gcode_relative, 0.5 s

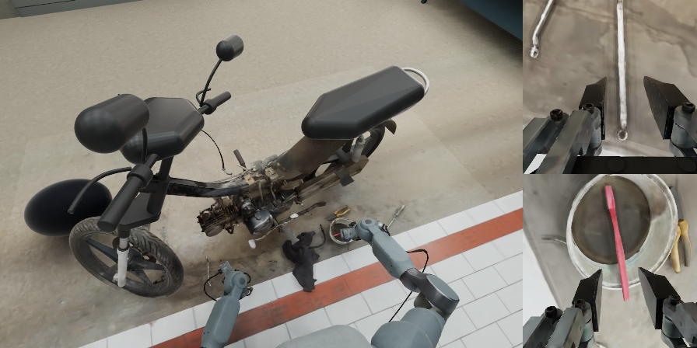R 486 -529 137, 31 -16 -94, 95 -4 32, 33. L 445 150 89, 34 11 -93, 36 -93 2, 31. Camera 112 74 1493, 53 -14 -83, -26 -96 0

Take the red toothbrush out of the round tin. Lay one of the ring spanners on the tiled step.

T1 G91 G1 X7.2 Y-6.3 Z-18.1 A-0.8 B0.5 C0.3 S32.0
T2 G91 G1 X7.3 Y-0.4 Z-21.4 A0.1 B0.8 C0.3 S30.1
